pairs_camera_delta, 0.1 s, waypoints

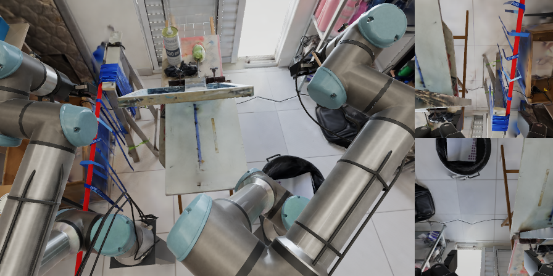R 308 -192 740, -1 3 100, -100 8 -2, 88. L -388 -126 744, -1 6 100, -100 8 -1, 74. Camera 989, -3 -49 -87

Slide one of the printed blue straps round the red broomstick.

L: position x=-66 y=+6 z=+30 rotation rx=+3.9 ry=+8.0 rz=+8.4 grip=-26
